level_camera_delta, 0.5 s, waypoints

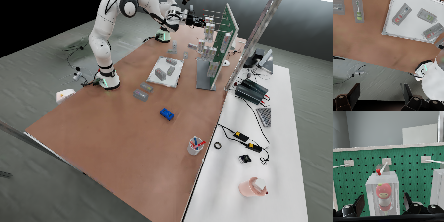R 362 432 1281, 99 4 -14, -14 1 -99, 72. L 175 366 1502, -59 79 -17, 5 -17 -98, 76. Camera 876, 4 80 60, 100 -6 0

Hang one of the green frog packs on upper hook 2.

R498499501500501499499 L500500500500500500501
